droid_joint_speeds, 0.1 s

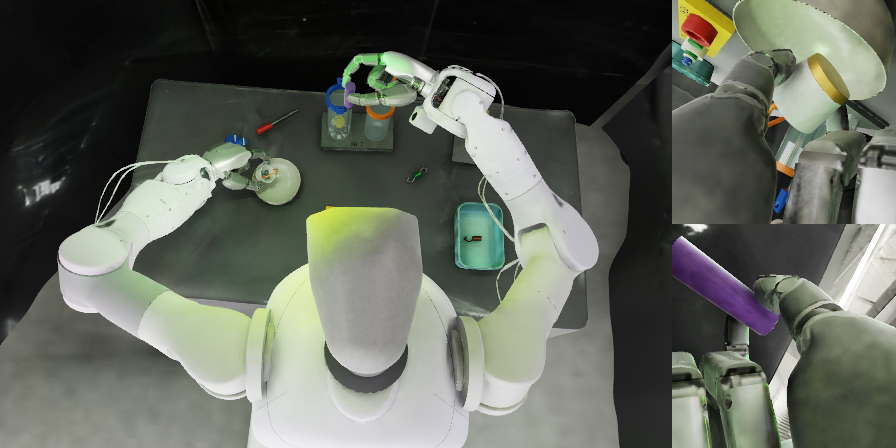R joints 70 -34 38 87 -52 24 -4, 485 36 440, -33 91 -27, -94 -34 -1, 16, tips -44 -82 196, -43 -106 196, -25 -78 96, -5 -81 91, 14 -87 81. L joints 84 -64 -27 83 -79 -12 21, 457 242 76, -1 -53 -85, 99 -13 6, 38, tips -48 72 197, -48 120 198, -26 76 99, -5 79 94, 13 84 83. Camera -35 50 1285, 29 0 -96, 4 -100 1

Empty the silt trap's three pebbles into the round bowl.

[0.00, 0.00, 0.00, 0.00, 0.00, 0.00, 0.00, 1.00, 0.000, 0.000, 0.000, 0.000, 0.000, 0.000, 0.000, 0.000, 0.000, 0.000, 0.000, 0.000, 0.000, 0.000, 0.000, 0.40, -0.06, -0.20, 0.67, -0.91, 0.35, -1.26, 1.00, 0.000, 0.000, 0.000, 0.000, 0.000, 0.000, 0.000, 0.000, 0.000, 0.000, 0.000, 0.000, 0.000, 0.000, 0.000]
